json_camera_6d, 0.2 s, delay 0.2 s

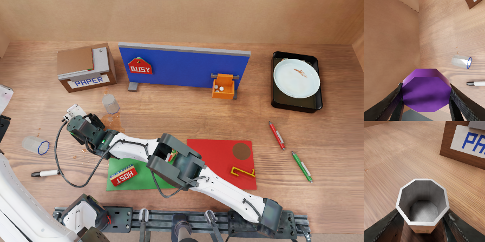R -375 3 858, -62 -37 69, 72 -63 31, 46. L -457 -4 526, -57 -18 80, 72 36 59, 54. Camera 799, 1 -45 -89
{"right": {"position": [-0.375, 0.003, 0.858], "rotation": [-0.321, -0.687, -0.652, 0.717, -0.626, 0.307], "gripper": 0.046}, "left": {"position": [-0.457, -0.004, 0.526], "rotation": [0.398, -0.914, 0.079, 0.717, 0.364, 0.595], "gripper": 0.054}}

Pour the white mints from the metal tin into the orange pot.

{"right": {"position": [-0.380, -0.002, 0.855], "rotation": [-0.299, -0.688, -0.661, 0.711, -0.623, 0.326], "gripper": 0.000}, "left": {"position": [-0.452, 0.002, 0.534], "rotation": [0.408, -0.909, 0.086, 0.727, 0.380, 0.571], "gripper": 0.013}}
